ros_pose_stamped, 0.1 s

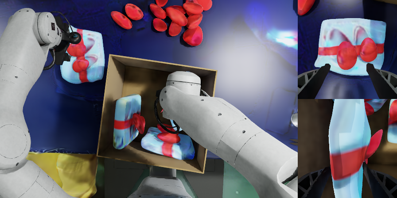R 326 -63 234, 0 -8 -100, 11 99 -8, 56. L 494 327 161, 0 -1 -100, -100 -5 0, 67. Camera 336 -9 1098, -2 6 -100, 2 -100 -6
right_pose: {position: {x: 0.3257, y: -0.0628, z: 0.2338}, orientation: {x: 0.053, y: 0.998, z: -0.039, w: 0.002}}
right_gripper: {position: 0.0559}
left_pose: {position: {x: 0.4940, y: 0.3267, z: 0.1611}, orientation: {x: 0.723, y: -0.691, z: 0.002, w: 0.003}}
left_gripper: {position: 0.0669}

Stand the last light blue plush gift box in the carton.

right_pose: {position: {x: 0.3224, y: -0.0638, z: 0.1950}, orientation: {x: 0.051, y: 0.998, z: -0.042, w: -0.004}}
right_gripper: {position: 0.0172}
left_pose: {position: {x: 0.4940, y: 0.3267, z: 0.1611}, orientation: {x: 0.723, y: -0.690, z: 0.002, w: 0.004}}
left_gripper: {position: 0.0657}
